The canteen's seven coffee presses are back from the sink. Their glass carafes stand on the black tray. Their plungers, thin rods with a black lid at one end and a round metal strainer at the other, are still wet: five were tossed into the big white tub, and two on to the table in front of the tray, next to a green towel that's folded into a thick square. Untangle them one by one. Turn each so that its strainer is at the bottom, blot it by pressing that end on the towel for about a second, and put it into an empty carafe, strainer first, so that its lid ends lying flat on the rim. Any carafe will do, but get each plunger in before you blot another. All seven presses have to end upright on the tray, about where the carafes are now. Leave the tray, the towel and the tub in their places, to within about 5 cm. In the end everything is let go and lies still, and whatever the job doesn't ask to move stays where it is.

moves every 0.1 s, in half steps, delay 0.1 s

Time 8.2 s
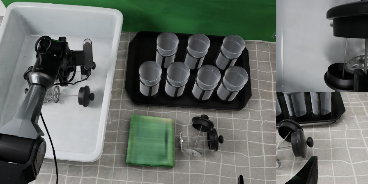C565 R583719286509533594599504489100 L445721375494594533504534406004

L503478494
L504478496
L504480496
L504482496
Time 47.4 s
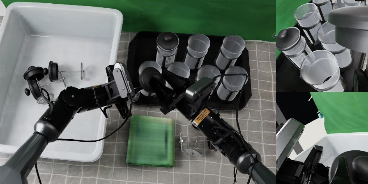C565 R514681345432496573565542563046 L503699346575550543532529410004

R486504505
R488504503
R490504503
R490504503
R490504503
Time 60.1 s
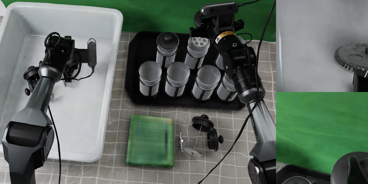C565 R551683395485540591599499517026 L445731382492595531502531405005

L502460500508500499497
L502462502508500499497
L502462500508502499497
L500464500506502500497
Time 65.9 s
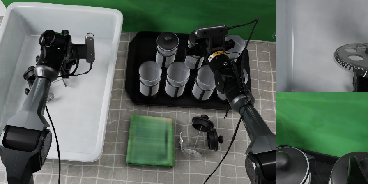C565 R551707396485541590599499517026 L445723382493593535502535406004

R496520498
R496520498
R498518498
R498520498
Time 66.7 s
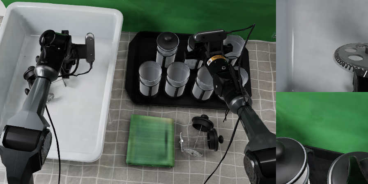C565 R551712395485542590599499517026 L445723382493593535502535406004

R498504498
R498504498
R498504498
R498504498
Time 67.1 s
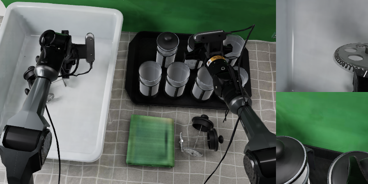C565 R551713395485541590599499517026 L445723382493593535502535406004

hold
hold
hold
hold
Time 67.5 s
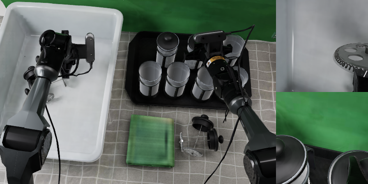C565 R551713395485541590599499517026 L445723382493593535502535406004

hold
hold
hold
R500500500500500500522 L508492501506506503497
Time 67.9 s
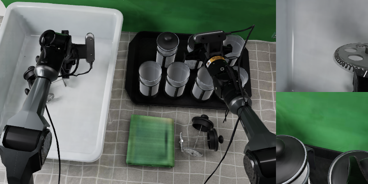C565 R551713395485541590599499517026 L445723382493593535502535406004

R500500500500500500522 L514482505511512509497
R499488490498500500518 L523468508519522516497
R500476480 L531454509526530520497
R491460461496498502500 L537446509530534522497
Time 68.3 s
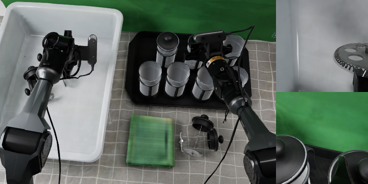C565 R551713395485541590599499517046 L447721383491591540494540408004

R479444446494498504500 L539444509532536523497
R463444437493496509500 L537450507528532522497
R452450432489494511500 L535454505526530518497
R451462436487494511500 L530458504521526516497
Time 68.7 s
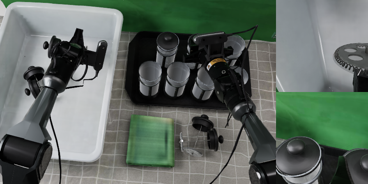C565 R547705387482543589598502519046 L453714384491583555472551418004

R452468434485494511500 L530460502521526514497
R452470430485494511500 L532458499521526514497
R454470428485494511500 L534460497521526514497
R456470425485496511500 L538458497521526514497
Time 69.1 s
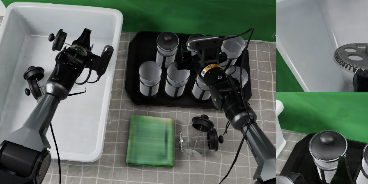C565 R539699377477547585597508522046 L458709383494577564458556429004

R460472423485496511500 L540458495521526514497
R461476423485496511500 L540460493521526514497
R465476419485496509500 L539460491521526514497
R469478416483496507500 L541460489521528514497
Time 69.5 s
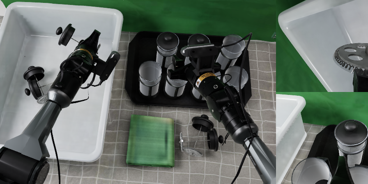C565 R532693365471551581596517523046 L464705382498570572445559441004

R471478416483496507500 L541460489521528514497
R477480414485496507500 L543460486521528514497
R479482411485496507500 L545462484521528512497
R483484413484496505500 L545462482519528512497
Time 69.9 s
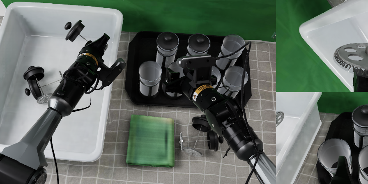C565 R526689352467555576594523524046 L470700380505563578433560456004

R487486411482498505500 L547466480519528512497
R490488408482498505500 L548472476519530512497
R493490410482498505500 L548476474519530510497
R498492408482498503500 L550482472517530511497
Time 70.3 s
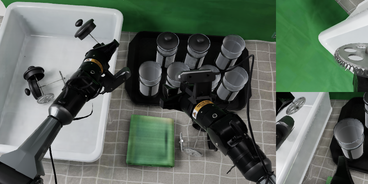C565 R523686338463559571593530524046 L477697377513556582424558472004

R502494407482498503500 L552488470517530511497
R504498407482498503500 L552490468517530511497
R509500409482498503500 L553494463515532511497
R512502407482500501500 L553496461515532509497
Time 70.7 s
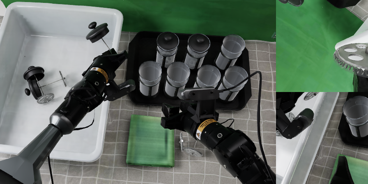C565 R522684324460564566591535522046 L484697372523552582418556489004

R516502408482500501500 L553496459515534509497
R519504414484500501500 L558500449515536509497
R522506422484500501500 L563502441517540509497
R517508444488500499500 L550500452513532507497
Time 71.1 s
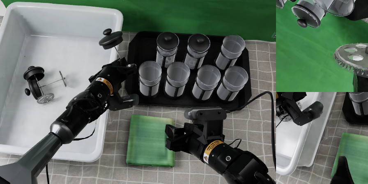C565 R524683309458568560590539520046 L492698365536548580415552507004

R513506467492500499500 L550500448512534505497
R509506485 L551502440512536505497
R507506491 L546502446510532505497
R505504494 L547504440510532503497
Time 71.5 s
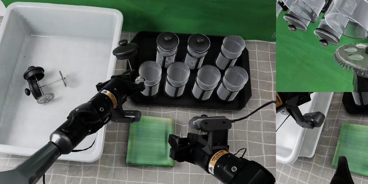C565 R525683305457569558590540518046 L499700356548546575416547526004

R505504494 L547506434510536503497
R505504494 L541504436510534503497
R504502496 L542506430508534503497
R502502496 L542508424508536503497
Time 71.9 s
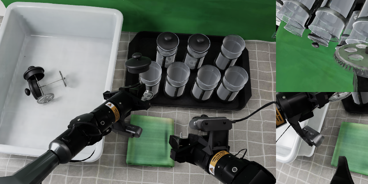C565 R526684304458570558590540518046 L505703346560544567420543542004

L538508429506532501497
L534510425506534500497
L533510419508534499497
L530510421508534501497
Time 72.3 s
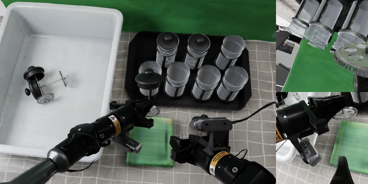C565 R526684304458570557590540518046 L510705335570543557429542556004

L529510417508534501497
L525512416506534500497
L523512416506534500497
L519512414504534500497
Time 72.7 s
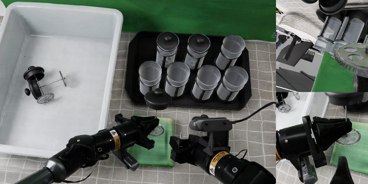C565 R526684304458570557590540518046 L514708322579542544440540569004

L515510418504532500497
L514508427504530498497
L511508437502524498497
L508502455502518498497
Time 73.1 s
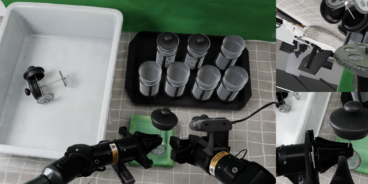C565 R526684304458570557590540518046 L516711310585542532452539578004

L507502463502514500497
L505500467502514500497
L505502469502512500497
L504500472502510498497
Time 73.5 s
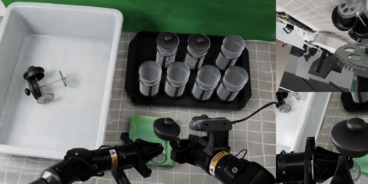C565 R526684304458570557590540518046 L516712304587542526458538582004

L504500474502510498497
L504500474502510498497
L504498476500508498497
L504498478500508498497
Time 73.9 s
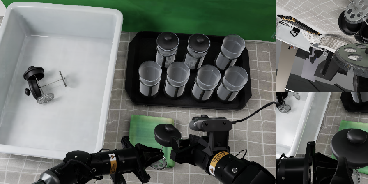C565 R526684304458570557590540518046 L516712301588541522461538584004

L505498486500506498497
L503496490
L503496492
L503498494
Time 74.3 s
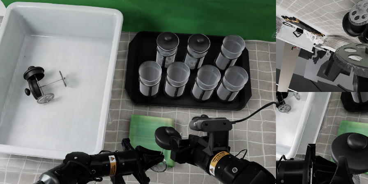C565 R526684304458570557590540518046 L516712299589541520463538585004

L501498494
L501498494
L502498496
hold
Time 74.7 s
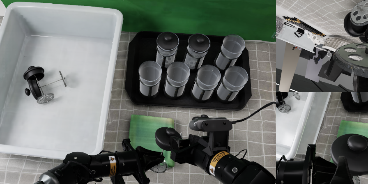C565 R526684304458570557590540518046 L517712299589541519464538585004

hold
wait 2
R493514515
R484526527
R475538538498502500500
